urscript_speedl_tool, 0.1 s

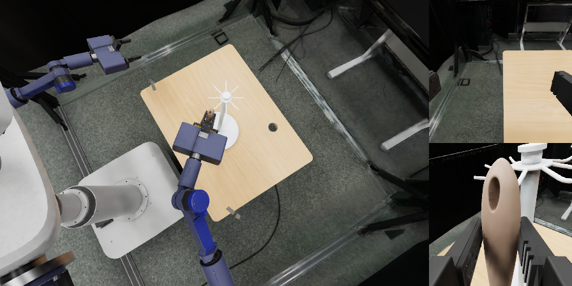R -15 637 232, 26 25 93, 94 13 -30, 22. L -341 746 568, 79 34 51, 54 3 -84, 82. Camera 1027, 0 98 22, 100 0 0

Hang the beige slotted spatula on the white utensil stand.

speedl(in_tool([0.003, 0.001, 0.015, 0.01, -0.03, 0.01]), a=5) # right
rq_move(255) # right
speedl(in_tool([0.000, 0.000, 0.000, 0.00, 0.00, 0.00]), a=5) # left
rq_move(1) # left
